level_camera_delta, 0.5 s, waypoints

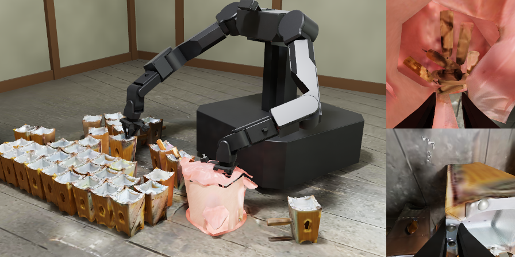R -300 773 1991, -23 97 0, -62 -15 -77, 11. L 121 808 1560, -4 99 -13, 46 13 88, 34. Camera 916, 0 34 94, 100 0 0

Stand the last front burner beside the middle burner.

R501490496500500499489 L484510492500500501501
